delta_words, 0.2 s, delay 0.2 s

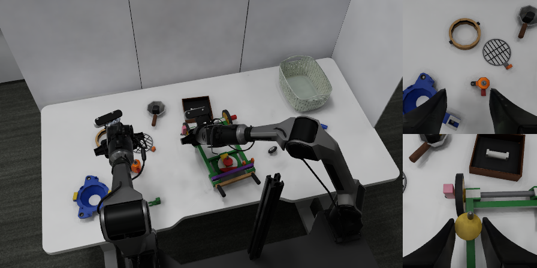R -13 1135 814, -25 77 58, 93 2 37, 28. L -244 1031 694, -20 87 45, 91 0 42, 46. Camera 1231, 0 81 58, 100 0 0

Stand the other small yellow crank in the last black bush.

R left 1 down 7 away 1 tipnear 1 tipright 1 close 28 L right 0 open 1
